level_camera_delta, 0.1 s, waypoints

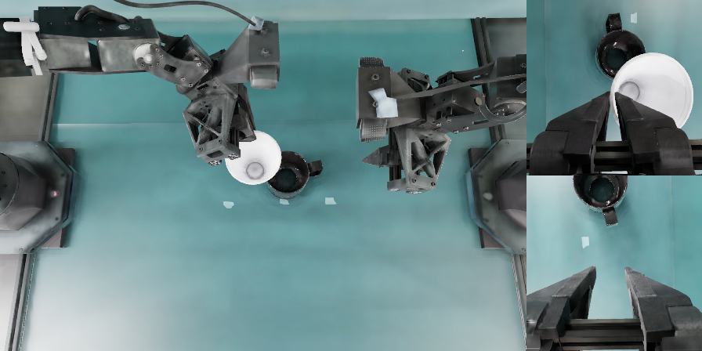R 145 522 180, -41 91 3, 5 -1 100, 25. L -23 522 204, 51 85 -15, 4 -20 -98, 2. Camera 690, -1 97 26, 100 1 0

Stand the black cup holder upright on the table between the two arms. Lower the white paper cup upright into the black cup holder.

R502499503500502500501 L514502498500502500499
